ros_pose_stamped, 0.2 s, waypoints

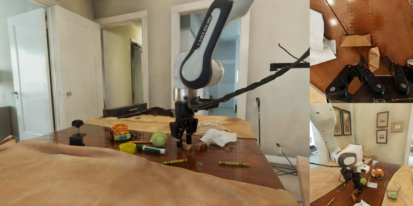R 486 -61 19, 0 0 -100, 24 97 0, 52. Camera 187 530 250, 59 -80 -11, -80 -59 -2
pose: {position: {x: 0.4861, y: -0.0611, z: 0.0189}, orientation: {x: 0.120, y: 0.993, z: 0.001, w: 0.002}}
gripper: {position: 0.0520}

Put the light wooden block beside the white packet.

pose: {position: {x: 0.4861, y: -0.0611, z: 0.0189}, orientation: {x: 0.120, y: 0.993, z: 0.001, w: 0.001}}
gripper: {position: 0.0118}
